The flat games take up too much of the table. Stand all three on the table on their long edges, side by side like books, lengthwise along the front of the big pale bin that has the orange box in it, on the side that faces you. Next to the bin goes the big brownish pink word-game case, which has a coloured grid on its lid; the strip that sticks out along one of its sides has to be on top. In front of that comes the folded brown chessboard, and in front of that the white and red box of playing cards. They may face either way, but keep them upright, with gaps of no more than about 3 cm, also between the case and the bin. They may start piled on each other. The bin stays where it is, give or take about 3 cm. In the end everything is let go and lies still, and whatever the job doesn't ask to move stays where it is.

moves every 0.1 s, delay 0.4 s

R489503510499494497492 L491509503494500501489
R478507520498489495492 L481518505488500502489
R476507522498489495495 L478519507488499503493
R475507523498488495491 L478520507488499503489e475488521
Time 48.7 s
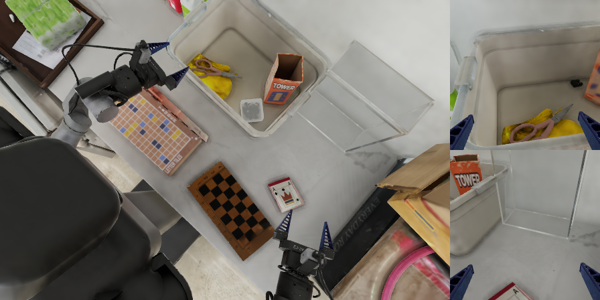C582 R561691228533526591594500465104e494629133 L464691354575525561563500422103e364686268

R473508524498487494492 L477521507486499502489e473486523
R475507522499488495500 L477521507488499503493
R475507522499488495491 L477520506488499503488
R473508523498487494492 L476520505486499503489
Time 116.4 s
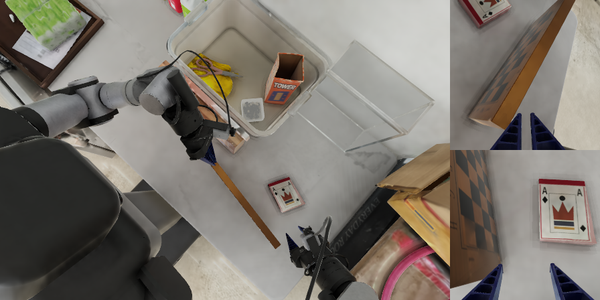C582 R556721214467579552589508545053e524630158 L493698265544568441470450419013e406675311

R508522525500501496523 L514487481506508493509
R508525524499501496521 L514495482506508493509
R507526525499501497512 L514497481505508493506e514488502
R504514515 L517505479506509492509e513489501
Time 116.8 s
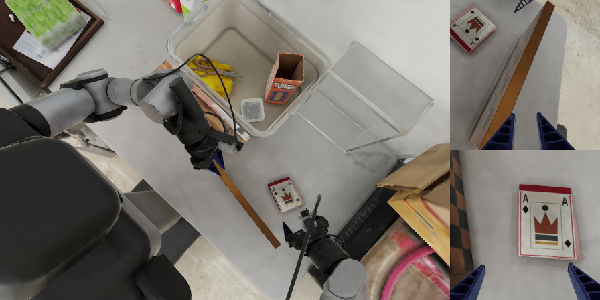C582 R559728224472581551590504544081e526636164 L499688258544568441455460420023e414669313

R502504504 L518516478507511491509
L512514483505508494505
L511516485504506495509
L514521483505507493509e508495498
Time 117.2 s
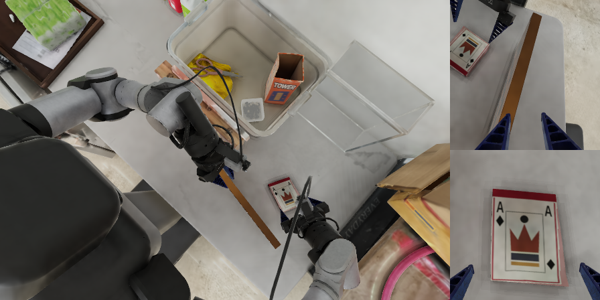C582 R562738234476583551590500543103e527643171 L506686249545568442440474424035e422665311

L512524482505507494506e509493499
L507515492504504497500
L506511492503504498509
L508511491503504496508
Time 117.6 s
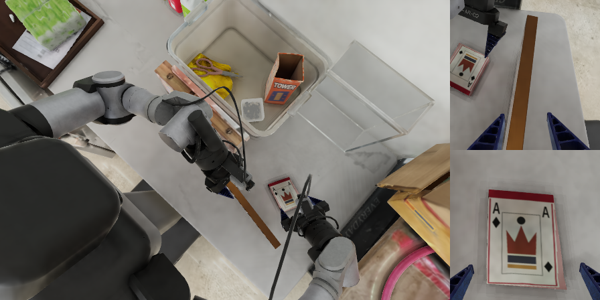C582 R562738234477583551591500542103e527644172 L510693243545568441431485429045e425665309

L507512491502504497505e506494500
L505510493501503498500e506491503
L505508497502502498500
L504506496502502498500
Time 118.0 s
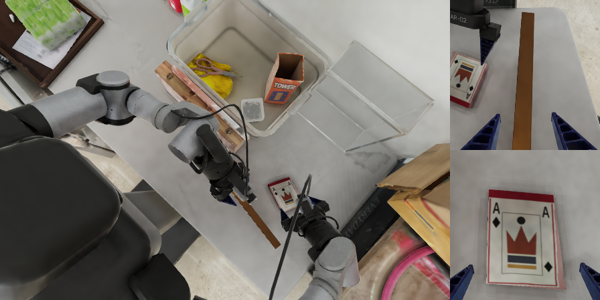C582 R562738234477583551591499542103e527644172 L514699238544568442425492434054e428663308

L504504496
L503503496501501498500e505491504
L503503497e505490505
L502504498502502499500
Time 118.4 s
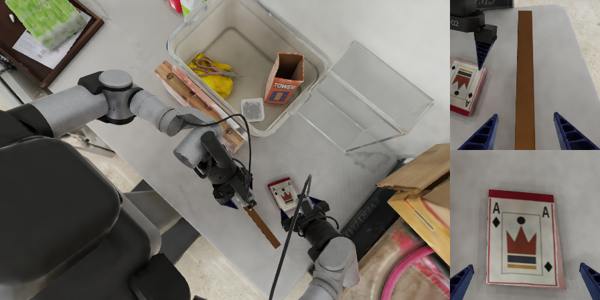C582 R562738234477583551591499542103e527644172 L515704236544568442422496437056e429661308

L502504497
L502501497
L502499498
L502499499e502494504
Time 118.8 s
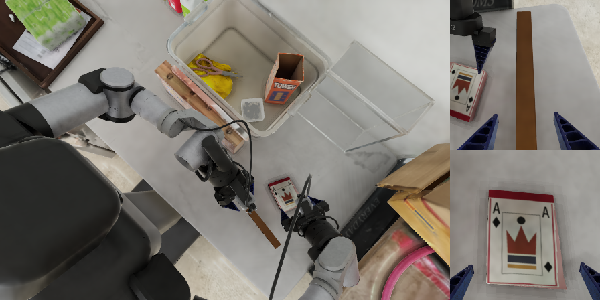C582 R562738234477583551591499542103e527644172 L516705234544568442421499438056e431660308

Le502494504
hold
hold
hold
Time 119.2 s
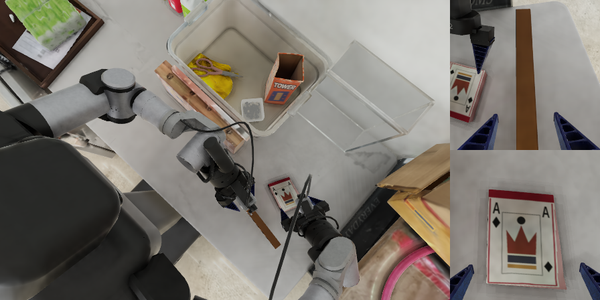C582 R562738234477583551591499542103e527644172 L517706233544568442421499439056e432659308

hold
hold
L500514500
L501530501
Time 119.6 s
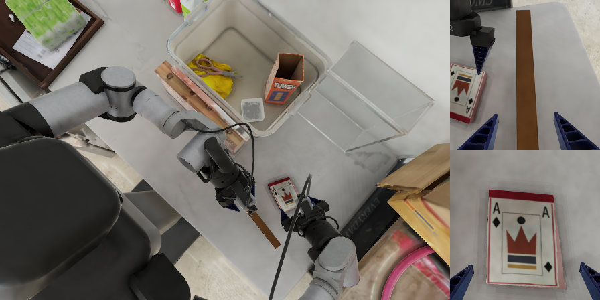C582 R562738234477583551591499542103e527644172 L517706233544568442421499439056e432658308

L499526501
L499514501
L500509500
L499507500500500499460e501497503
L500503499500500499460e501495504
L500500500501500500460
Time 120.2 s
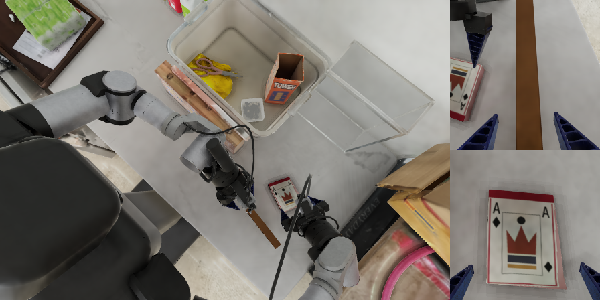C582 R562738234477583551591499542103e527644172 L517714234544569442421499439056e431661307

L500500499500500500475
L499500499500501500477
L499500499500501500476
L500500500500500500477
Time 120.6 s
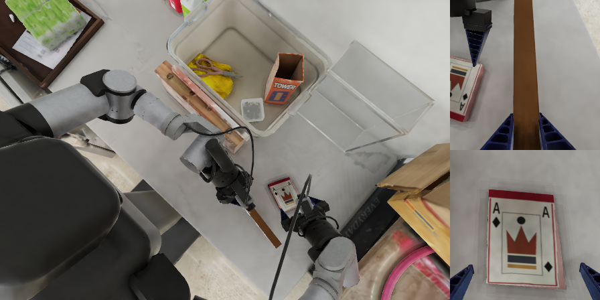C582 R562738234477583551591499542103e527644172 L517716234545568442421500439024e431660307

L492494511
L485487523500499500490
L487486522500498499490
L486490519
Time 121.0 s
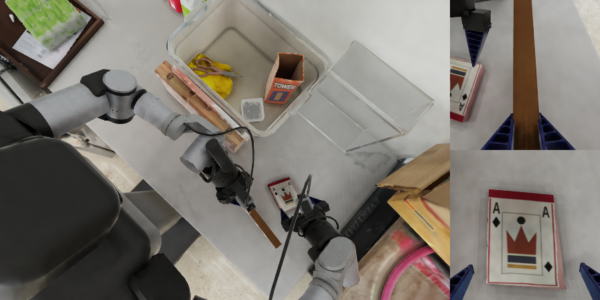C582 R562738234477583551591499542103e527644172 L517716234545568442421500439024e430660308

L481495523500499499490
L480498530
L489496515
L489496516499499499490
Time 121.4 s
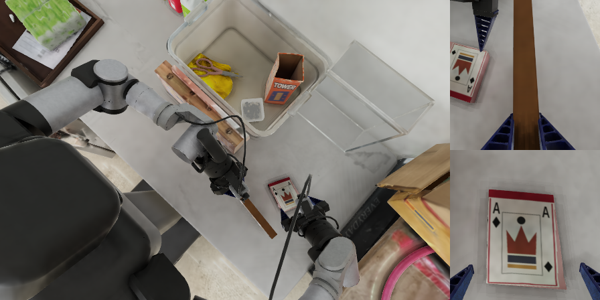C582 R562738234477583551591499542103e527644172 L512713242545569443422500438024e425659315

L484495522499499498490
L481498531500498499490
L490496515
L490496516500499498490
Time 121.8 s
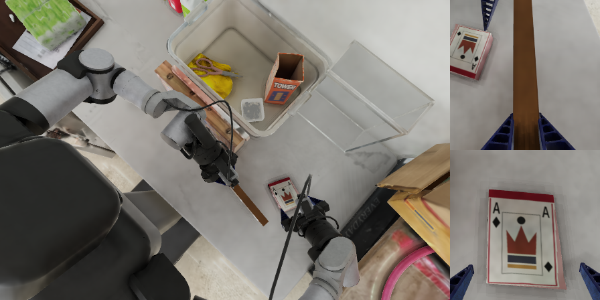C582 R562738234477583551591499542103e527644172 L505713251546569444423500436024e417658321

L484495523
L480498531500498499490
L490496516e482500504
L490496516e482501503
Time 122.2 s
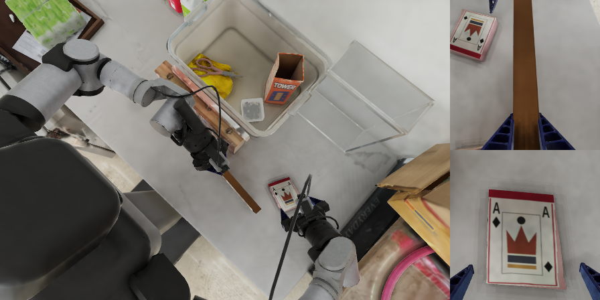C582 R562738234477583551591499542103e527644172 L499713261548569445424501435024e408657327

L485496522500499499490
L481498532
L489497517
L490496517500499498490
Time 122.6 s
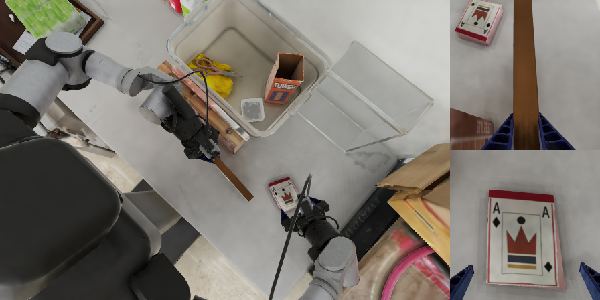C582 R562738234477583551591499542103e527644172 L493713270549569446425501434024e398655330

L485496523500499498490
L481498532501498499490
L490497518
L490497518500498499490
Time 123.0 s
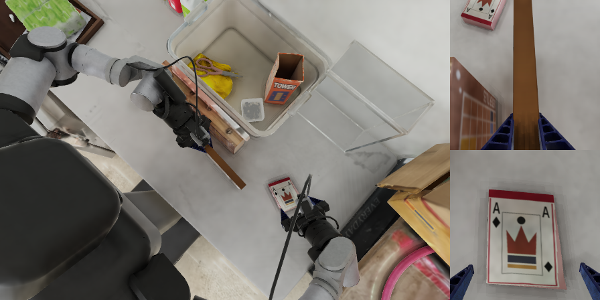C582 R562738234477583551591499542103e527644172 L486713279550569447426502433024e390653332

L485497523
L483499529501498499490
L490498519e484500497
L492498516e487502496
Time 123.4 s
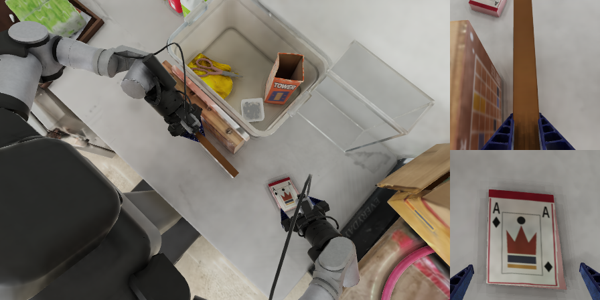C582 R562738234477583551591499542103e527644172 L480713289551569449427503431024e381650334

L492497515499499499490
L491498516
L493498513500499499490
L495498510
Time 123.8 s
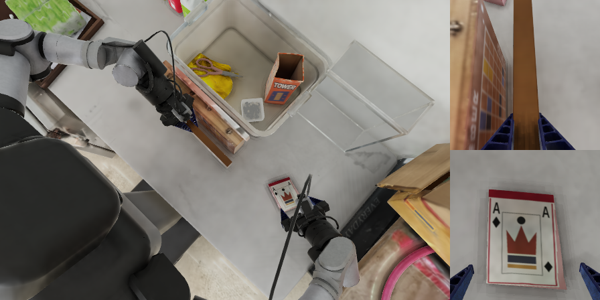C582 R562738234477583551591499542103e527644172 L474713297552569450428503430024e374648334

L496499508
L497498507e494505496
L497498508501499499490e494506495
L498498507
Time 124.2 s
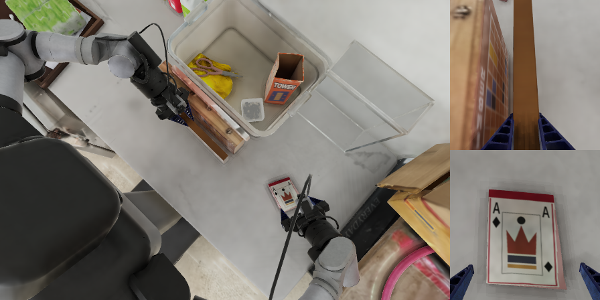C582 R562738234477583551591499542103e527644172 L471713302553568450429503429024e371648333

L497498506
L499497503
L501498502
L501498501
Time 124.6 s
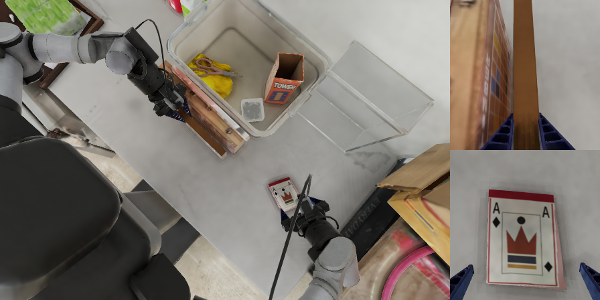C582 R562738234477583551591499542103e527644172 L469713305554569451430504429024e369649332

L501498501
L501498501
L501497501
L501498501
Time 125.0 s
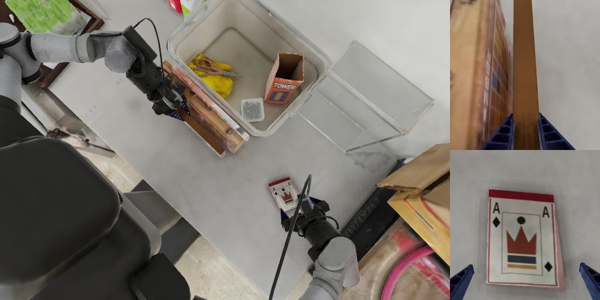C582 R562738234477583551591499542103e527644172 L468713306554568451430504429024e368649332

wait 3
L500504500
L500509499
L500511498
L499512500
L500506500500499500514e500509495
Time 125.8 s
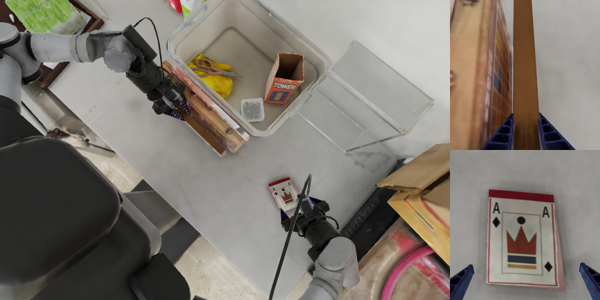C582 R562738234477583551591499542103e527644172 L468713307554568451430505429024e368649332

L500503500500499500507e499507496
L500502499499499501505
L499502499
L499502500
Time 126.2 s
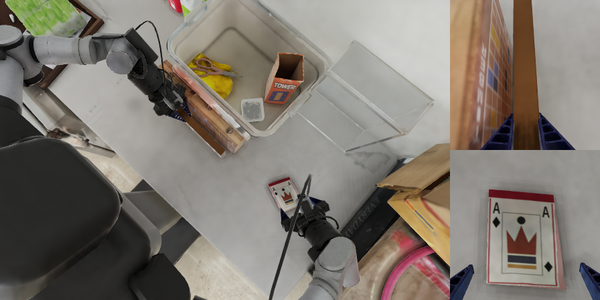C582 R562738234477583551591499542103e527644172 L468716306554568451430505429024e368650331

L499502500
L499502500
L501502502503500498500
L503502504505500496500
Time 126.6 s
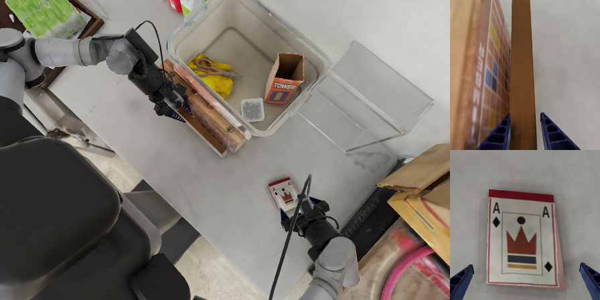C582 R562738234477583551591499542103e527644172 L469716306555568451431504428030e368652330

L501480500503500499500
L499459497500500503500
L508467486500499509507e518490510
L513490475499498515507e536502508
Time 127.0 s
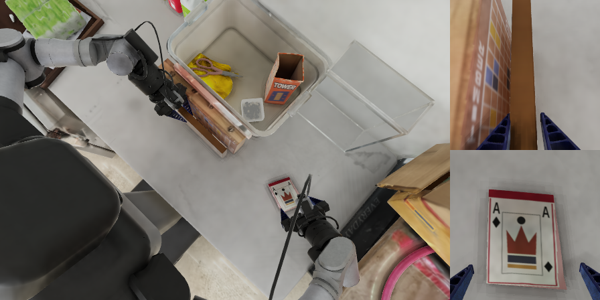C582 R562738234477583551591499542103e527644172 L469716307556568453431507428030e368651330

L515498467498499516507
L513499470499499517500
L513499471499498517505
L513498471499498517500
